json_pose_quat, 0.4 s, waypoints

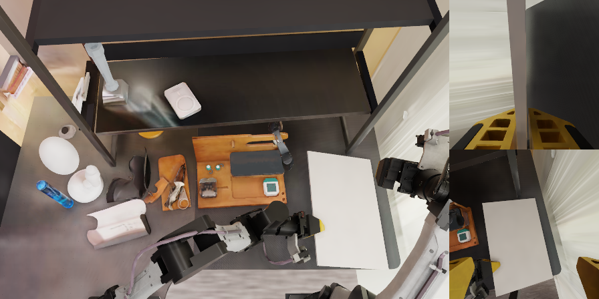R 259 -395 375, 53 -11 -84, -21 -98 -1, 90. L 210 -274 63, -2 -96 -26, -1 26 -96, 5. Camera -3 -4 1089, 41 0 -91, -1 -100 0
{"right": {"position": [0.259, -0.395, 0.375], "rotation": [0.028, 0.953, -0.104, 0.282], "gripper": 0.090}, "left": {"position": [0.210, -0.274, 0.063], "rotation": [0.013, -0.002, -0.795, 0.606], "gripper": 0.005}}

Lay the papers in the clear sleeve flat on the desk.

{"right": {"rotation": [0.028, 0.953, -0.103, 0.283], "gripper": 0.091}, "left": {"position": [0.212, -0.282, 0.053], "rotation": [0.010, -0.004, -0.875, 0.484], "gripper": 0.031}}
